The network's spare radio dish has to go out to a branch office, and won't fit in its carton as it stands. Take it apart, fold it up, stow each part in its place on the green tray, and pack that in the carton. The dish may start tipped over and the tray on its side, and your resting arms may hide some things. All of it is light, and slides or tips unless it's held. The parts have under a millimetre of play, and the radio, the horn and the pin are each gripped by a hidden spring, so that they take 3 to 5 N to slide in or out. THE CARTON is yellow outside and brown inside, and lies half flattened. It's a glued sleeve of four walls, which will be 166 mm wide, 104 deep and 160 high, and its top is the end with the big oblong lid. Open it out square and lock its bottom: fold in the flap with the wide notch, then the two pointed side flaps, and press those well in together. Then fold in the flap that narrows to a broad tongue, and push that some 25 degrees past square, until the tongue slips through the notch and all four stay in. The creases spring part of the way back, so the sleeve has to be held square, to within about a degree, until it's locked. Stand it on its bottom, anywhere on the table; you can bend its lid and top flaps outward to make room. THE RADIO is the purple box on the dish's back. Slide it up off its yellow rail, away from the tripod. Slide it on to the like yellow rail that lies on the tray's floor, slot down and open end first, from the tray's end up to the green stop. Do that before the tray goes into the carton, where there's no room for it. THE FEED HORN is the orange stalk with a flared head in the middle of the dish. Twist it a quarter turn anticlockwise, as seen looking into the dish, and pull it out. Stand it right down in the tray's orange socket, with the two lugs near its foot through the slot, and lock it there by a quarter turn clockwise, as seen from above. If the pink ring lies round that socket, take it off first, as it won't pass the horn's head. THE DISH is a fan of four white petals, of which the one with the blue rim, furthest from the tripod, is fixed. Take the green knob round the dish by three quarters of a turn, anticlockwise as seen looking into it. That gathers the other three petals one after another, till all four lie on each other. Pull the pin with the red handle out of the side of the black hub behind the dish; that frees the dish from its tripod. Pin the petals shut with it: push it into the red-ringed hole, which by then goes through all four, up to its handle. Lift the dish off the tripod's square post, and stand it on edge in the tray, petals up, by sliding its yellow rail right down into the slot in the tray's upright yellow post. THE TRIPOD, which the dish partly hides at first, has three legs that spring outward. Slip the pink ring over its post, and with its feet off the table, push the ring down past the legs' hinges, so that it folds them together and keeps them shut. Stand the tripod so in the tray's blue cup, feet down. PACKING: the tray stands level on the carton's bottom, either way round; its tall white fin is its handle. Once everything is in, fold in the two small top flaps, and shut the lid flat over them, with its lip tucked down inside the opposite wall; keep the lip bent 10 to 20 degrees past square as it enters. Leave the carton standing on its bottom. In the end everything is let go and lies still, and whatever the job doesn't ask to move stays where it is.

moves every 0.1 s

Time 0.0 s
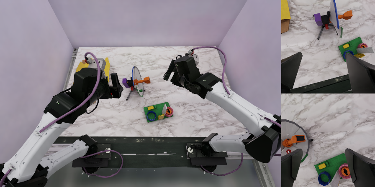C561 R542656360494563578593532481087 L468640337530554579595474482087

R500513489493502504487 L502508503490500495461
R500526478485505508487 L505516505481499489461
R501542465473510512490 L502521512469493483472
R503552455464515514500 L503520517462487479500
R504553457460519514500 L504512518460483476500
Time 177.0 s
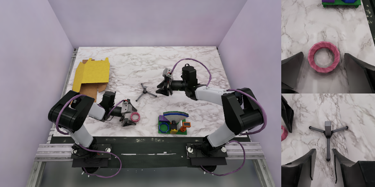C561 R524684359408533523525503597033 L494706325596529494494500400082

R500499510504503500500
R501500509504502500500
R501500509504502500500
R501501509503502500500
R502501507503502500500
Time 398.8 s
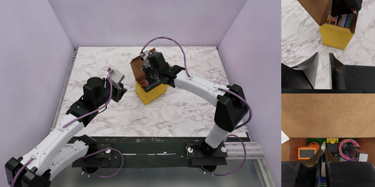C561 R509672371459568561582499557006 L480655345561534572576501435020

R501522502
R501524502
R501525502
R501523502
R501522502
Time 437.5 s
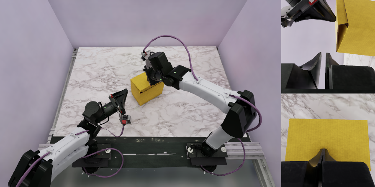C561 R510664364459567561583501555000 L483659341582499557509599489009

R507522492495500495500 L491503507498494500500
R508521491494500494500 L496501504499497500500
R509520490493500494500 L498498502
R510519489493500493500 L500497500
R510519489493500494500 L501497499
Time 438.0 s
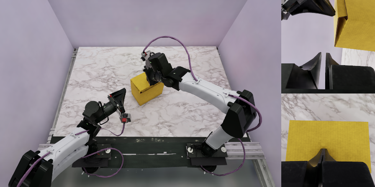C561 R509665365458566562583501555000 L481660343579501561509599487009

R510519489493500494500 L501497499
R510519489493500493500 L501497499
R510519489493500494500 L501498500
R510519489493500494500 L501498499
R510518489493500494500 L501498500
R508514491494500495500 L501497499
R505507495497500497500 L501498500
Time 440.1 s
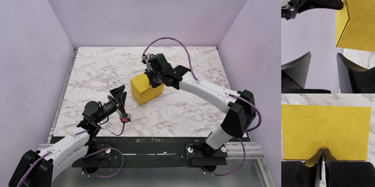C561 R514667360464576555583499555022 L482659343580499561510599489055

R507453485502499502540 L499501500500500500508
R505445485505499505523
R502444487507499507519
R501443488509500509511
R501447491509500509500
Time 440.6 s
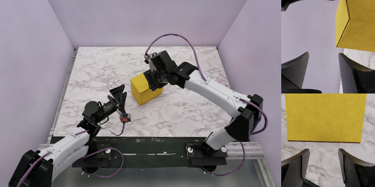C561 R518660353466579552582498557059 L482659343580499561510599489059

R501453491508501508500
R500456493508501508500
R498458496508501508500
R497460499509501508500
R497460501509501509500
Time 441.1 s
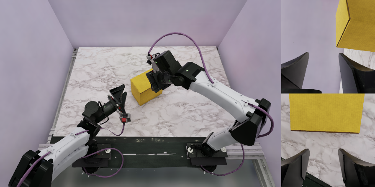C561 R521657349467580550582498557059 L482659343580499561510599489059

R496460501510501509500
R496459500510502509500
R496459499510502509500
R496461500509502509500
R496463503509502509500
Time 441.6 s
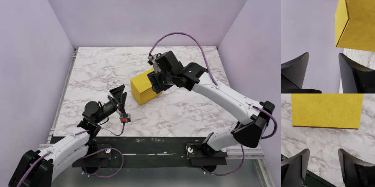C561 R522655347466579551582498557059 L481659343580499561510599489059

R495464505509502509500
R494464507510501509500
R493464507510501509500
R493464507510501509500
R493467507509501508500
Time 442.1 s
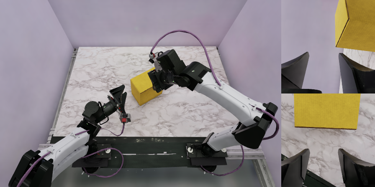C561 R522650347464577554582499557059 L481659343580499560510599489059

R494477505507501506500
R495490504504501504500
R496501503
R498505502
R499507501
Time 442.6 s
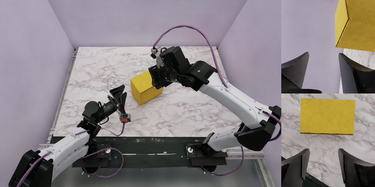C561 R520644349460571559583500556059 L482659343580499560510599489059

R500507500
R501508499
R501508499
R501507499
R501504500
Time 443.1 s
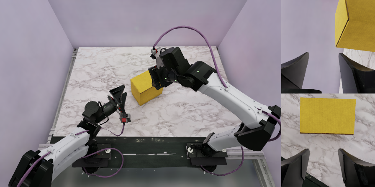C561 R520645348461571558583500556059 L482659343580499560510599489059

R500503500
R500503500
R500503500
R500503500
R500503500
R500502500
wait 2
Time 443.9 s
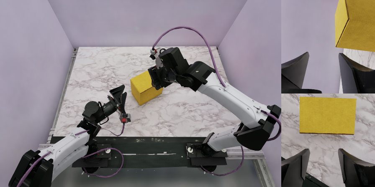C561 R520646349461572558583500556059 L482659343580499560510599489059

hold
hold
hold
hold
hold
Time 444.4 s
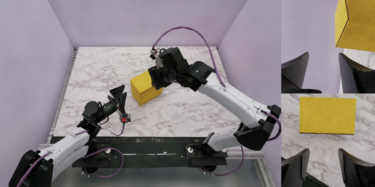C561 R520646349461572558583500556059 L482659343580499560510599488059

hold
hold
hold
hold
hold
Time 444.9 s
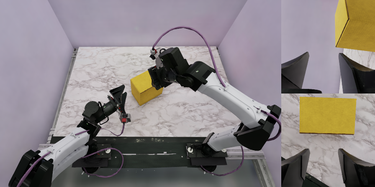C561 R520646349461572558583500556059 L482660343580499560510599488059

done
